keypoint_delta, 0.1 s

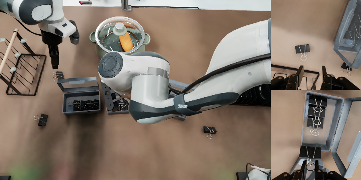R 49 737 341, 26 94 20, -27 -13 95, 20. L -316 727 491, -18 94 -28, 34 -21 -92, 41. Camera 863, 4 89 45, 100 -4 0

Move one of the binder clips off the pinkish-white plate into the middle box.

R496501501497497519507503482 L491506510497496493496499492
